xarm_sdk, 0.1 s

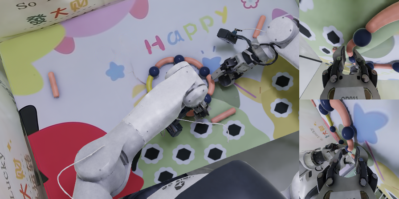R 389 -265 44, -7 82 -57, -22 -57 -79, 38. L 323 -177 21, -16 -19 -97, 95 25 -20, 23. Camera 136 64 1282, 21 -8 -97, -37 -93 0
right.set_servo_cartesian([389.4, -265.3, 43.8, -125.9, 12.7, -4.2])
right.set_gripper_position(257)
left.set_servo_cartesian([322.7, -176.6, 20.9, -168.2, 8.1, 106.3])
left.set_gripper_position(155)

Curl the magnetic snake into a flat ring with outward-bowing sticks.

right.set_servo_cartesian([391.5, -292.1, 69.4, -125.9, 12.7, -4.8])
right.set_gripper_position(325)
left.set_servo_cartesian([322.4, -174.5, 29.6, -168.2, 8.0, 106.3])
left.set_gripper_position(326)
